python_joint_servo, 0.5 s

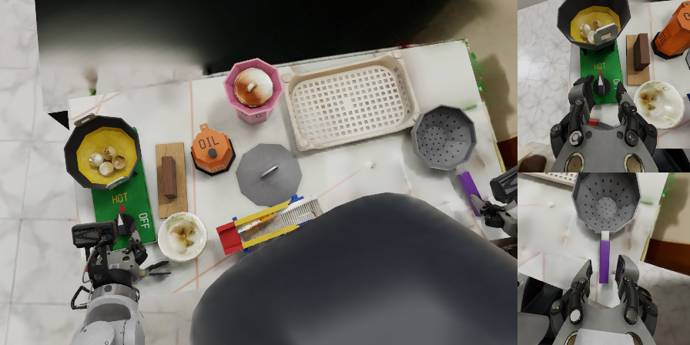R joints -78 17 -12 -117 -6 12 -54, 124 -463 66, 73 4 -69, 5 -100 0, 43. L joints 67 -23 -22 -120 31 36 -2, 376 220 86, 78 -23 -58, -32 -95 -4, 37. Camera 181 19 1011, 19 -9 -98, -44 -90 0
right.servo_j([-1.360, 0.294, -0.205, -2.048, -0.098, 0.214, -0.940])
right.gripper.move(0.043)
left.servo_j([1.164, -0.397, -0.389, -2.088, 0.540, 0.627, -0.030])
left.gripper.move(0.037)

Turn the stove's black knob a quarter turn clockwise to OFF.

right.servo_j([-1.361, 0.284, -0.214, -2.037, -0.080, 0.209, -0.947])
right.gripper.move(0.044)
left.servo_j([1.191, -0.431, -0.421, -2.057, 0.462, 0.660, 0.020])
